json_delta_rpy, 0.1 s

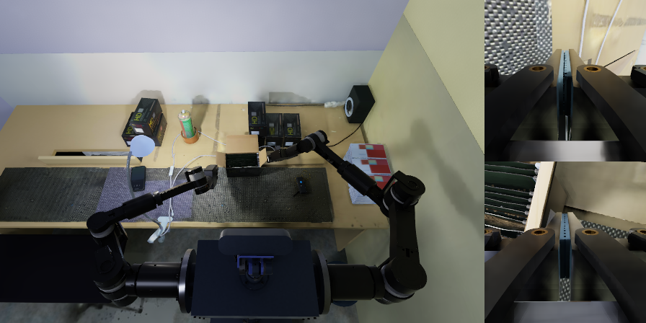R 632 -97 128, 34 35 -87, 29 -92 -26, 0. L 595 185 102, 70 -5 -71, 71 3 70, 0. Camera -106 18 1300, 53 2 -85, 1 -100 -2

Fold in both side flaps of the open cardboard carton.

{"right": {"position": {"x": -0.9, "y": 4.5, "z": 4.0}}, "left": {"position": {"x": 1.1, "y": -1.4, "z": 5.6}}}
